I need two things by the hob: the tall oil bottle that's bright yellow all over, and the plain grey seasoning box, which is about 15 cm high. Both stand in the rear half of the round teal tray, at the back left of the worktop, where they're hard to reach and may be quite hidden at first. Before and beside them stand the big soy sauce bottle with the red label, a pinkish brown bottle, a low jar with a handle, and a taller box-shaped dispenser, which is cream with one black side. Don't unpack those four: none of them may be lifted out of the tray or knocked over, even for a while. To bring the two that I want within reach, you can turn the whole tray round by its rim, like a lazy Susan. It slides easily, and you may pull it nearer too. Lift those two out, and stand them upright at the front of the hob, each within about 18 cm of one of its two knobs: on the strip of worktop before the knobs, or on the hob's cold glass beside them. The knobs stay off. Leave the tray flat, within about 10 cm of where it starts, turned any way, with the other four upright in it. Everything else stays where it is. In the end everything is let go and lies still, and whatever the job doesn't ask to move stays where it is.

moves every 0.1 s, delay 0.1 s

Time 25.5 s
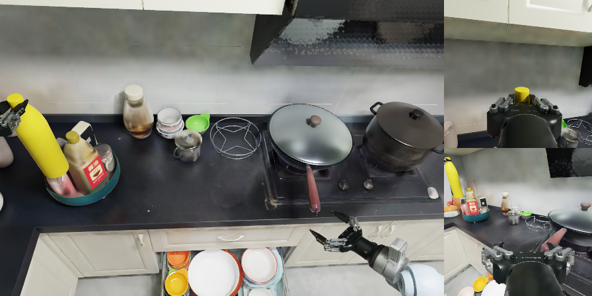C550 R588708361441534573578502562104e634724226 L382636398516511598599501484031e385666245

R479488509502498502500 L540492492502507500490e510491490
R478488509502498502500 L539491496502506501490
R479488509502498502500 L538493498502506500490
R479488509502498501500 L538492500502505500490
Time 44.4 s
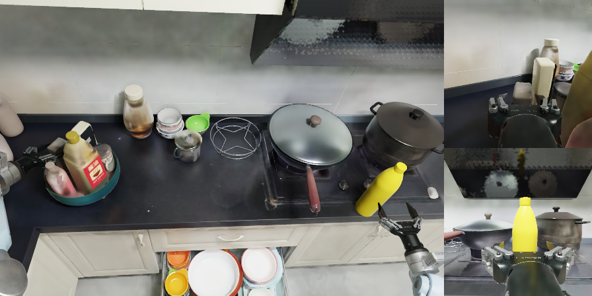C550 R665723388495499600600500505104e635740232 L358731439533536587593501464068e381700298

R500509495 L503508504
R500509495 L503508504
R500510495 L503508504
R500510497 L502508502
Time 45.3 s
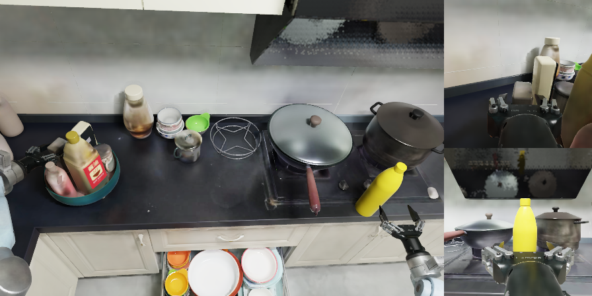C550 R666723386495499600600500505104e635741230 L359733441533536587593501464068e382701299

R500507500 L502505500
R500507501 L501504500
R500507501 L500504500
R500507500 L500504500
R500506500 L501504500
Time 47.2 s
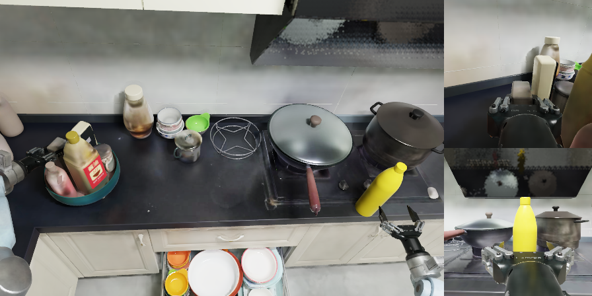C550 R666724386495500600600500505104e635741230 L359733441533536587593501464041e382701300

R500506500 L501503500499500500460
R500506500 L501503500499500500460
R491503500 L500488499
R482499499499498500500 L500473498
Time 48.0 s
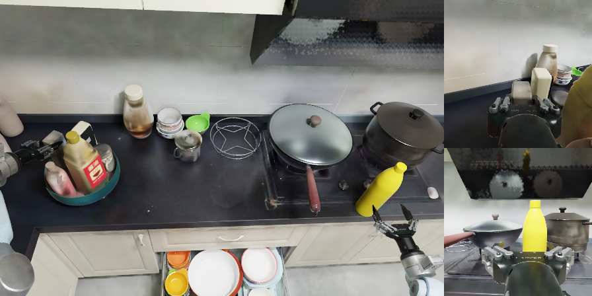C550 R657721385491500600600500509104e634742228 L359721440534538586593500464041e384698300

R477494498 L496462491
R477494498499497500500 L496466484
R477495498499497500500 L497467480
R478495498499497500500 L498472475
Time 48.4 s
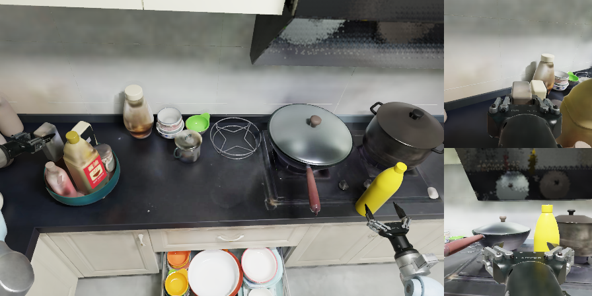C550 R648717384488500599599500512104e633743227 L358707436533538587593501464041e385693298

R477495498499497500500 L499478470
R478495498 L499479468
R478495498499497500500 L501479469
R476495497499497500500 L501480468e488491464
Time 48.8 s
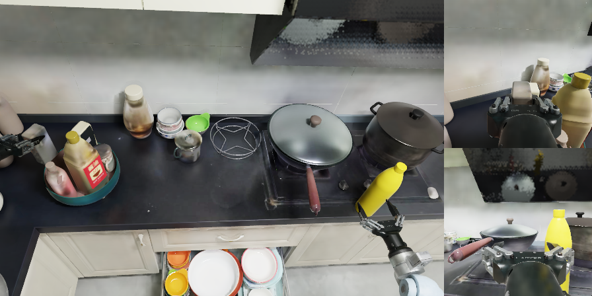C550 R640714383485500599599500515104e633743226 L356699424533538587593501464041e381685285

R478494498499497500500 L499479468e489493465
R476495498499497500500 L501475469
R477495499499497500500 L502477469
R476496499499497500500 L500479468
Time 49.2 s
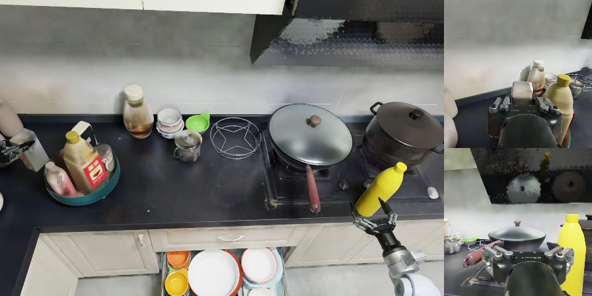C550 R631710383481501598598500519104e633744226 L355691412533538587593501464041e377681272

R477496499499496500500 L500479468
R475496500499496500500e502492500 L501478468
R476496500499497500500e502491500 L502479468
R475499500499496500500 L509479470
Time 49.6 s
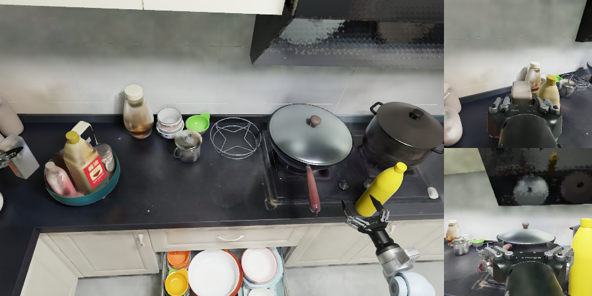C550 R622707382476500597597500524104e634743227 L355684399533538587593501464041e376679260

R475499500498496500500 L516479471501502500490
R476499501498496500500 L519480474e506489473
R476497501499496500500 L527486484500502500490e509487478
R476499501499496500500 L534492493500502501490
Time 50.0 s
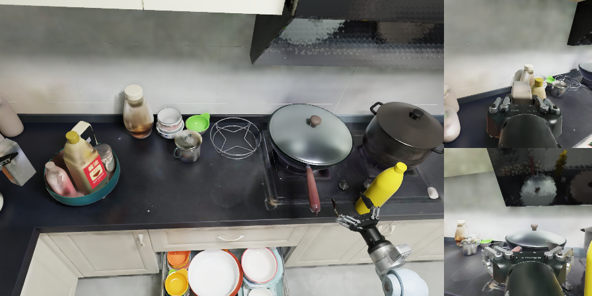C550 R613704382471501596596501529104e634741228 L360677389534537586593500463041e376677250

R476498501499496500500 L538495497500503500490
R476499501499496500500e502491503 L538497501500503500490
R476499501499496500500e502490503 L539498505e512485494
R476501502499496499500 L540499507500503500490e515482496
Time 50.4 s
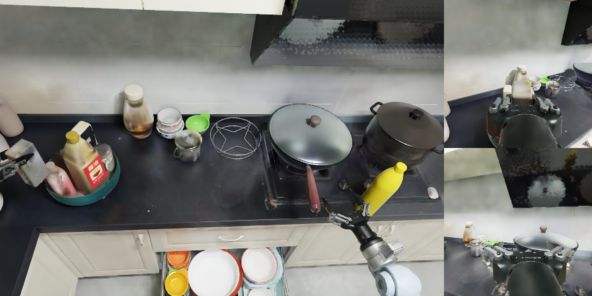C550 R604702382466501594594501534104e635739230 L373675388536537585592500461041e378675244

R476501502499496499500 L537501507500503501490
R476501502499496500500 L536503508
R476501502499496500500 L538500507500503500490
R476501502499495500500 L540498506500504500490e516483501
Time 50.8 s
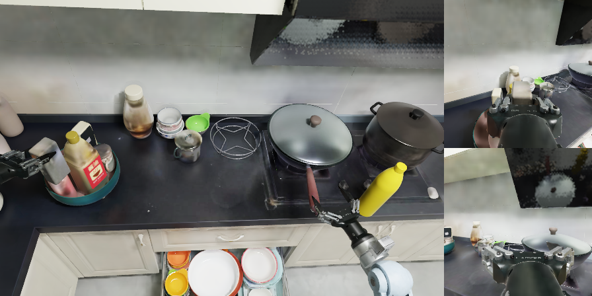C550 R594701383461501592592500539104e636737233 L388676391538538584591501458041e382670244

R475501502499495500500 L538500508e518481503
R476501502499495500500 L535504508499502501490
R476501503499495500500 L536504508
R476501503499496500500e503490509 L538501509501502500490
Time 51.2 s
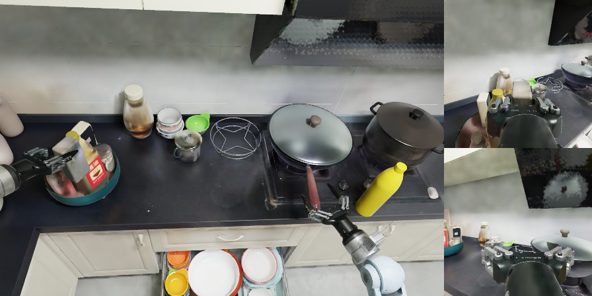C550 R585699384455501589589500545104e637736237 L402676394541538583590500456041e387664244

R476501503499496500500e502490509 L539501508501503500490
R475502502499495499500 L538502508500503500490e517485507
R476502503499495499500 L538501508500503501490e520483508
R476501502499496500500 L536503508
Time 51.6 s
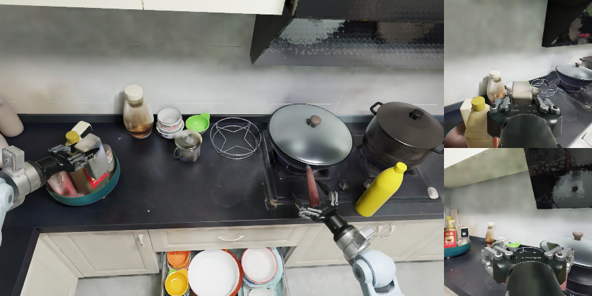C550 R576698385450501587587500550104e638733241 L417676397544537582588500453041e391661246

R476501502499496500500 L535503509500502500490
R476501502499495500500 L538502508
R477500503499495500500 L537501508500503500490
R477501503499496500500 L538501508500503500490
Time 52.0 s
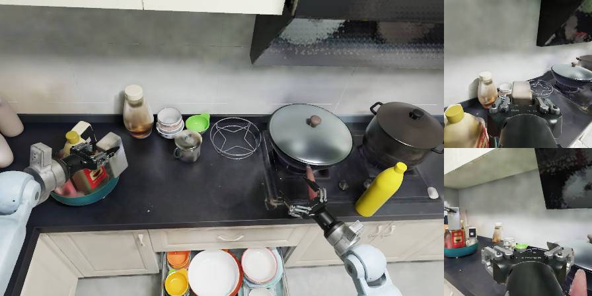C550 R566697386444501583583500556104e639731246 L431677400546537581587501451041e397656250

R477500503499496500500 L537501509500502500490
R477501502499495500500 L538502508500503500490
R477501503499495499500 L538501508
R478500503499496500500 L537501509500502500490
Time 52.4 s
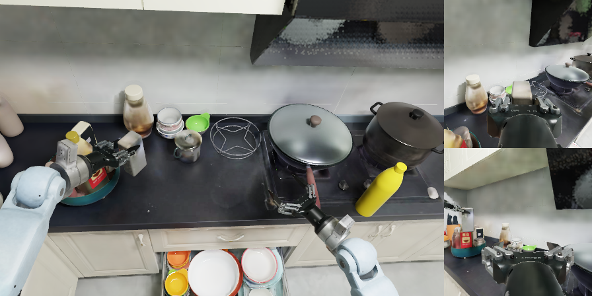C550 R557696386439501579579500561104e639729252 L445677403548537579585500448041e401654254

R478500503499496500500 L537501508500503501490
R478500503500496500500 L536501508
R477500503500496500500 L536500509500502500490
R478502504499496500500 L537499509
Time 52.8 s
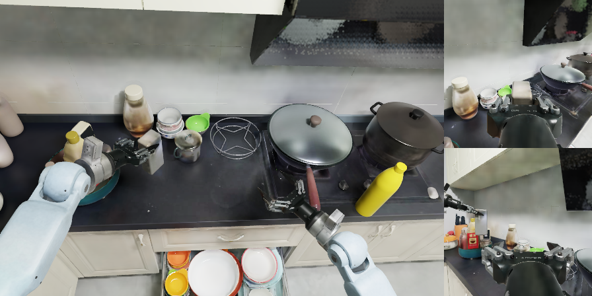C550 R547694387435500576576500565104e639727258 L460678406550538578584501446041e407651259

R478503505498496499500 L536500510501502500490
R478503506498496499500 L536499509501503500490
R479502505499496500500 L536500508
R479501507499497500500 L536499509501502500490e506502518
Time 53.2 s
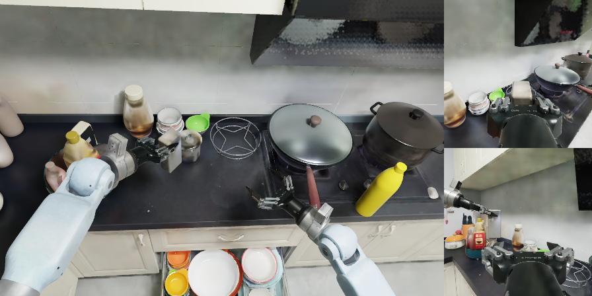C550 R538693388430501571571500570104e638725266 L474679409553538576582501443041e413649264

R479503509499497500500 L537499509e503504520
R479504509 L536499509500503499490
R481505512498498500500 L537499507500503499490
R480504513 L537499506
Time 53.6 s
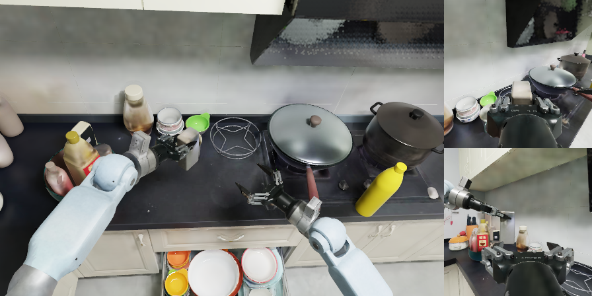C550 R529692391427501568568500573104e637722273 L488679412555538575581501441041e416650271

R482504514 L537499506500502500490e504506520
R482505515 L537498499500503500490e497508518
R482506517 L536497493500504499490
R484506517499499499500 L533497490501503499490
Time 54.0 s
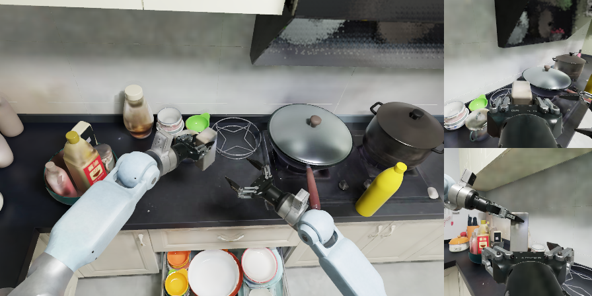C550 R521692396426501568568500574104e635720282 L503680412557538573579501438041e419651278

R492505512 L521500494e497504507
R495505510 L515500491500502500490e491506506
R494505510 L514499489
R492506510 L515499489
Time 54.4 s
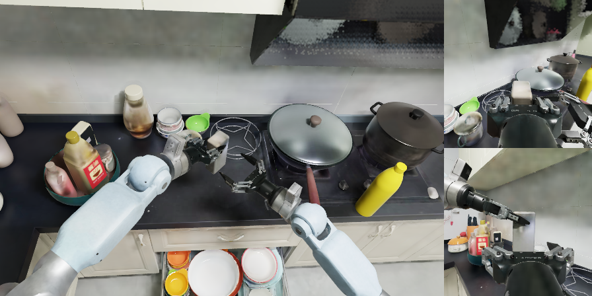C550 R517692400426501567567500574104e632718287 L511680409559538571577501436041e418652279

R495506509 L512498490501501500490
R496506508 L510497492e492504503
R497506507 L508497494e490506505
R498506506 L507499495500502499490
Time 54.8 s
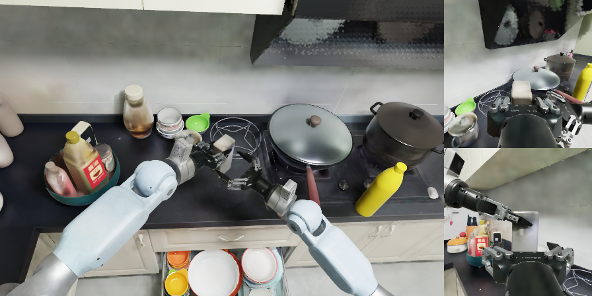C550 R514692402425501567567500575104e631718290 L515679405559537571577501436041e418652279

R498506505 L505500496
R498506505 L503499496
R498506505 L504498496
R499506505 L505497496
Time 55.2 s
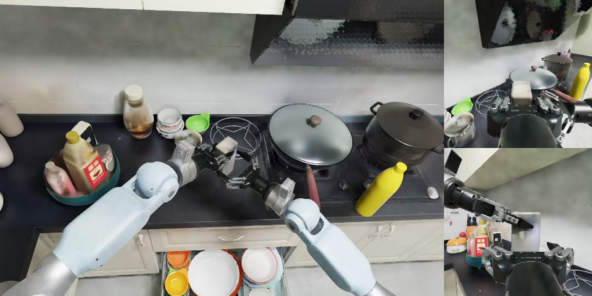C550 R513692403425501567567500575104e630717292 L517680404560538570576501434041e416653280

R499506504 L504496497e495504504
R500506504 L503497498e495504504
R501506503
R501506503
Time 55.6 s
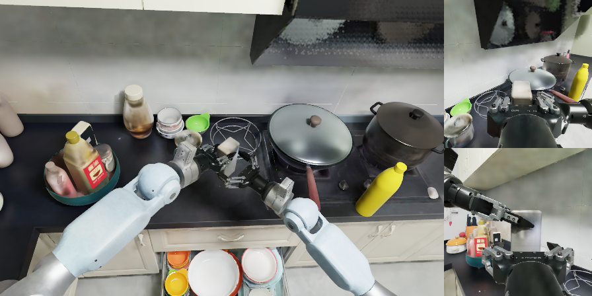C550 R512692403426501567567500574104e630717292 L518679403561537570575501434041e415653281

R501505503
R501505503
R501506503
R500506502
R500506502
R500506502
R500506502
R500506502
R501504502
R501502501
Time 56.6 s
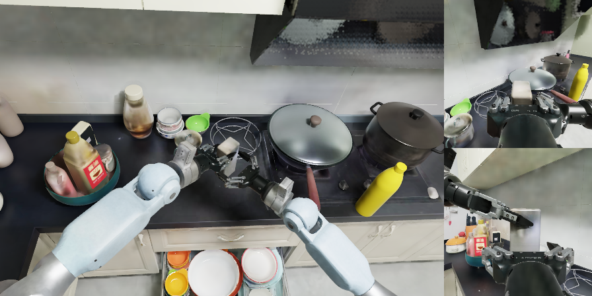C550 R512693404426502567567500574104e630717293 L518679403561537570575501434041e415654281

hold
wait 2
R500501501500500500460
R500501501500500500460
R500501500500500500460
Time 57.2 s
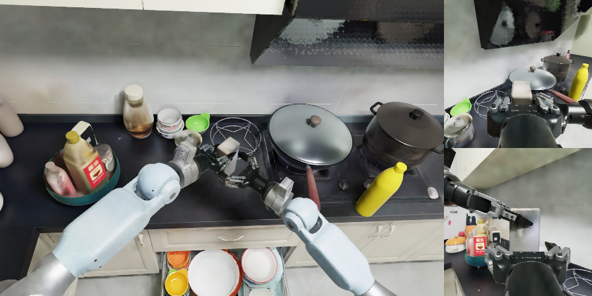C550 R513693404426502567567500574086e630717293 L518679403561537570575501434041e415654281

R500500500500500500460
R502500502500501500460
R502500502500501500460
R502500502500501500460
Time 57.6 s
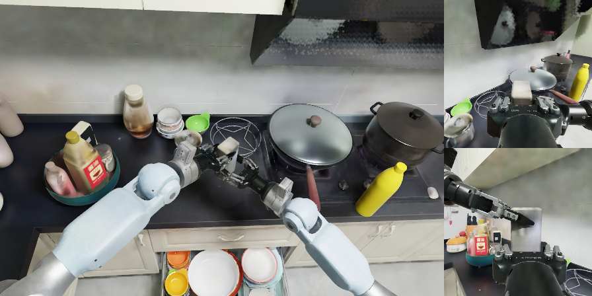C550 R512693404425502567567500575064e630717293 L518679403561537571576501435041e415654281

R502500502500501500460
R502500502
R502500502
R502500502
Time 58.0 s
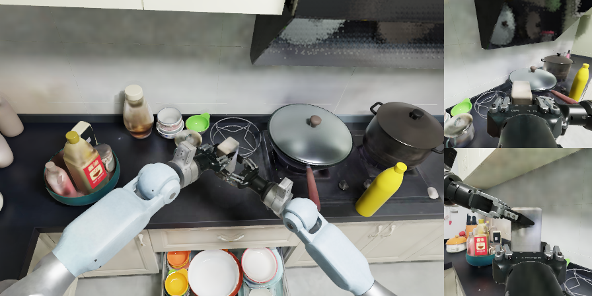C550 R512693404426502567567500574064e630717293 L518679403561537570576501435041e415654281

R502500501
R502500501
R502500501
R502500501
R502500501
R502500501
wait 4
L500500500500500500527
L500500500500500500527
L500500500500500500525
R495498496 L498502502499500501509
R495498497 L498503502
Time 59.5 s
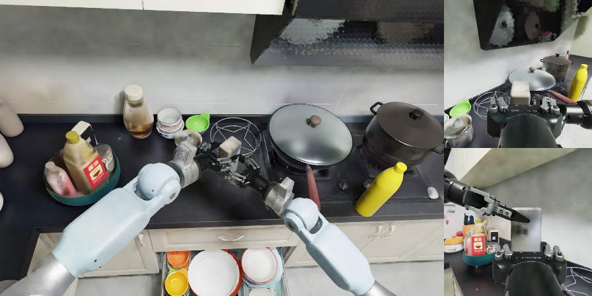C550 R514694405427502568568501573064e630717292 L518679402561537570575501434067e415653281

R496498497 L499502502
R497498497 L499504502
R497498497 L499504502
R497498497 L492499493
R497498498 L485495484
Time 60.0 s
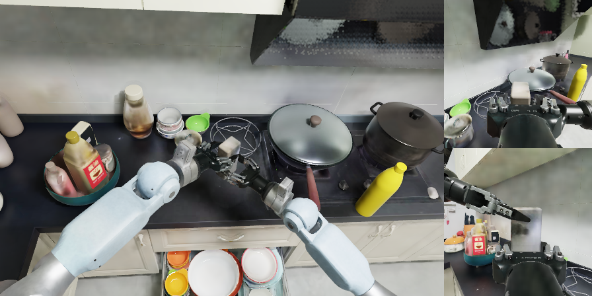C550 R513694405427502568568501573064e630717292 L518678402561537570575501434068e414653280

R498498498 L479492479
R498498498 L479494479500498500500
R513497498500501501490 L476502484500496500500
R527497499500503501490 L474509486500494501500
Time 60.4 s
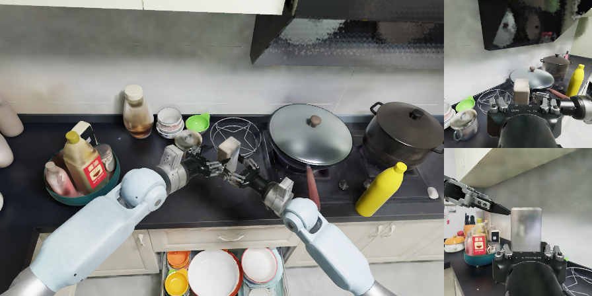C550 R514694405427502568568501573064e630717291 L510675395560537571576500435068e408654272

R536497500501505500490 L473516491499492501500
R533496499501504500490 L475518493499492501500
R533496498501504500490 L475521496499491501500
R534496499501504500490 L475522497499491500500e485508493
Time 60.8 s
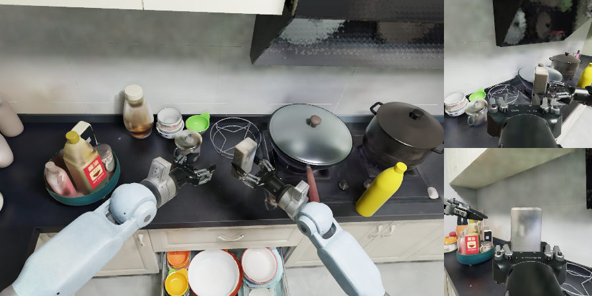C550 R528694405431502573573501569064e634720284 L499680392552538577583500444068e402655265

R535496499501504500490 L476522496499491501500e484509495
R535496500500504501490 L477522496499491500500
R536495501500505501490 L478522496499492500500
R535495500501505500490 L475521497499491501500
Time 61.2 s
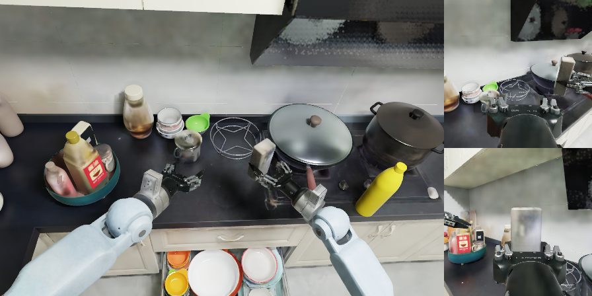C550 R543694405436502577577501564064e636722276 L490687391542538583589500455068e397658263

R535495500501504500490 L474521497499491501500
R535496500501504500490 L475521496499491501500e485512500
R536496501501505501490 L474522497499491500500e483514503
R536496500501505501490 L478523496499492500500
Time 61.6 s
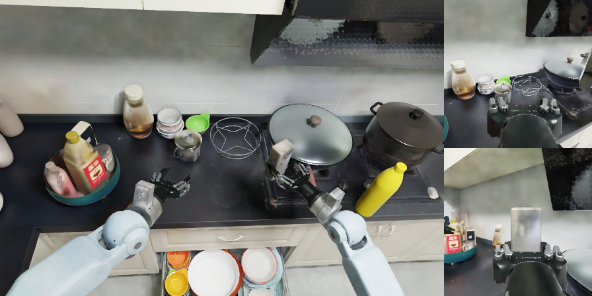C550 R557693406442502581581501558064e638724269 L479694390530539587595500467068e393660260

R536496500500504500490 L477523496499491501500
R536495501500504500490 L476522496499491501500e489510502
R536494501501505500490 L475521496499491500500e486513505
R536496501501505500490 L477522497498492500500
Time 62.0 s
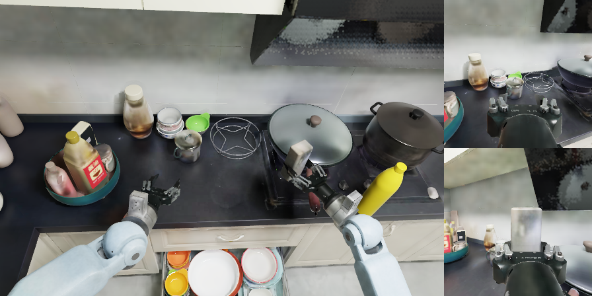C550 R572693406447502585585501553064e639726263 L469702388519540590598500480068e390663260

R536496500501504501490 L477522496498492500500
R536496501501504501490 L475522497499491500500
R537496501501505500490 L474522496499490501500e489512507
R536495501501505500490 L475522496499491501500e488514509
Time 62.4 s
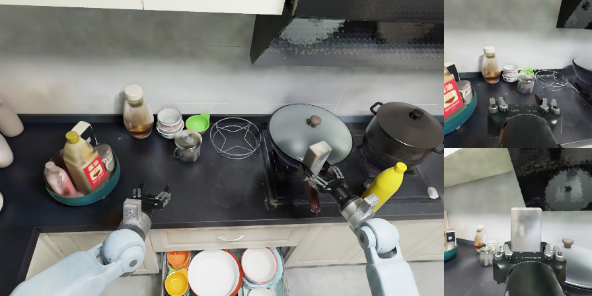C550 R587693406453501588588501547064e639727259 L459709387507541591600500492068e387666261

R536496500501505501490 L478522497499492500500
R536498501500505501490 L476522496499491500500
R536503501500505500490 L475522496498491500500
R535505501501505500490 L475523497498491501500e491513510
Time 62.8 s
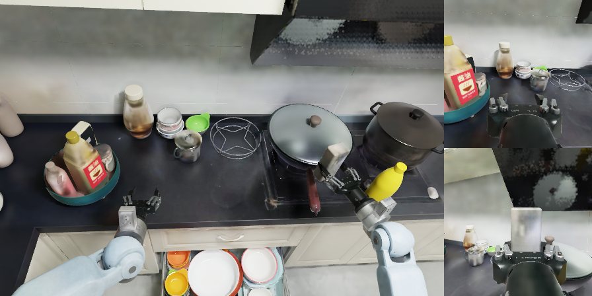C550 R602693407460501592592501540064e639728255 L450716386496541591600499505068e384670263

R534510500501506500490 L474522498499491501500e490515512
R531515501500506500490 L477524497499492500500
R528520501500506500490 L476522497499492500500
R527523501500507500490 L475523498498491500500
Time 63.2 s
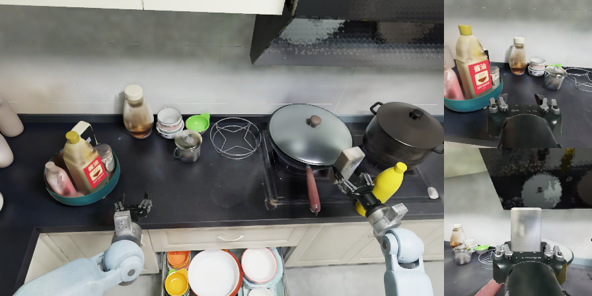C550 R615698407468501595595500532064e639729251 L440723386485542590599500517068e381674266

R523528501500507500490 L474522499498491500500e495511511
R518529500500506500490 L475522499499491501500e494512512
R515531500500505500490 L476523500499492500500
R515531500500505500490 L476523500499492500500
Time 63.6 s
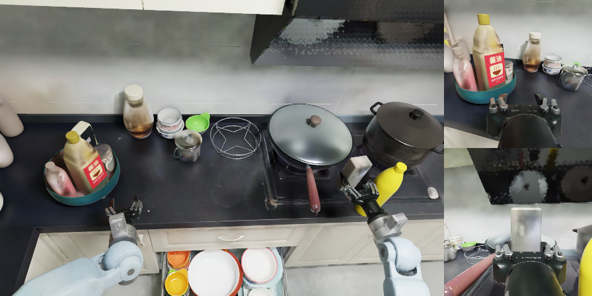C550 R626709407478501598598501522064e639730246 L430731386474543587596500529068e379677269

R512533500500504500490 L474523501499491500500
R509534500500503500490 L474522502499492501500
R506536500500503500490 L474521504499492501500
R504536500 L474521505499492500500
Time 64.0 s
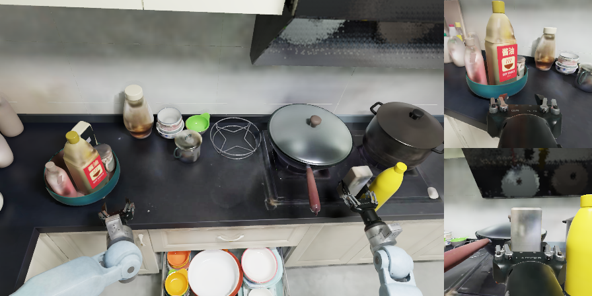C550 R632722407485500599599501515064e639730243 L420738387464543583592500539068e380678272

R500537500 L474521507499492500500
R500537500499500500490 L474521507499492501500e507497511
R499523500 L484514504499496501500e507493506
R497519500 L486512504499497501500
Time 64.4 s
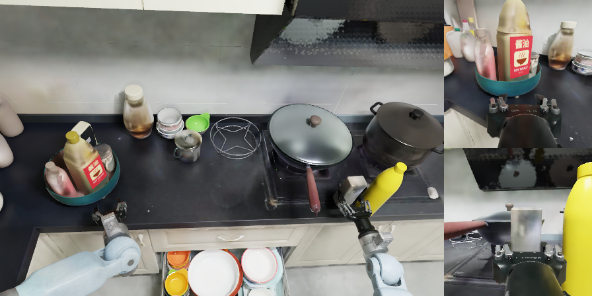C550 R634736407487501599599501513064e638729242 L411746389457544579588500548068e381679276

R496518501 L484510504500495500500
R497524501 L484512505500495500500
R498513501 L490509502
R498510500 L492508502499498501500
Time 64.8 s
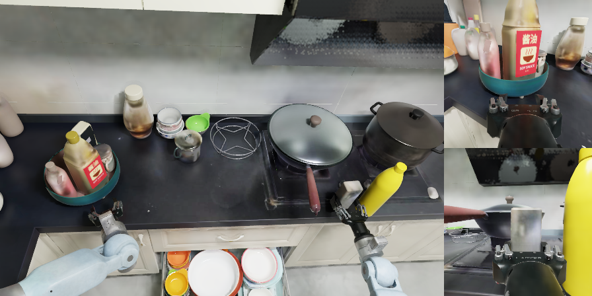C550 R633743407487501599599500513064e639729243 L407749391453544577585500552068e382678278

R497509501 L492507502500498501500e507494505
R497511501 L491507502500497500500e507493505
R498508501 L492505501
R498506500 L494503502
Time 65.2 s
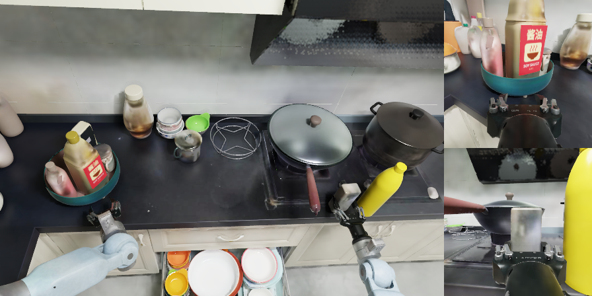C550 R633747407487501599599500513064e639728244 L404752392451544575584500555068e384677280

R498505500 L495504501500499501500
R497504501 L495505501
R497504501 L495505501499498501500
R497504501 L495505501
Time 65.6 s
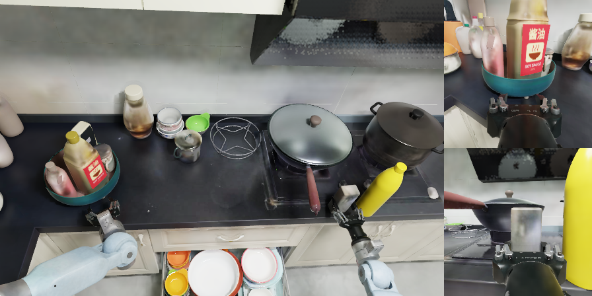C550 R634750407487501599599500513064e639728245 L402752393450543575583500556068e384677280

R498503501 L496504500
R498501501 L497502500
R497499500 L498502500e503496501
R497498500 L499502500e504496501
